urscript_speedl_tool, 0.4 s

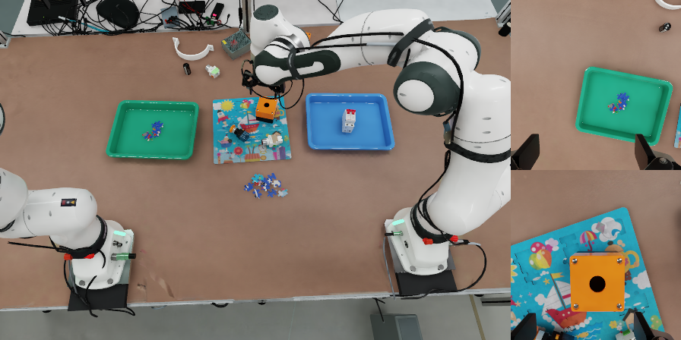R 17 934 725, 0 100 0, 97 0 -24, 90. L -513 570 743, -4 100 0, 99 4 14, 90. Camera 1076, -1 91 41, 100 1 0

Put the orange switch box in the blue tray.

speedl(in_tool([0.027, 0.018, 0.090, 0.00, 0.00, 0.00]), a=5) # right
rq_move(0) # right
speedl(in_tool([0.000, 0.000, 0.000, 0.00, 0.00, 0.00]), a=5) # left
rq_move(0) # left
